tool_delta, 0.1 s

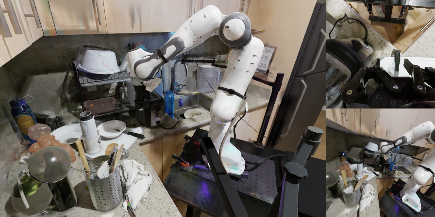R -106 467 895, 13 99 4, -38 9 -92, 64. Camera 818, 0 46 89, 100 0 0

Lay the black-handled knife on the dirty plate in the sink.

R449537546492492506487
